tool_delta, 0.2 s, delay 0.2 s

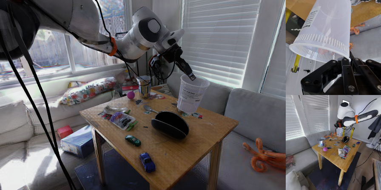R 211 204 668, 65 76 -4, -1 6 100, 6. Camera 400, -1 39 92, 100 3 0

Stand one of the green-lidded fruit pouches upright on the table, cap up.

R515491553513485490494
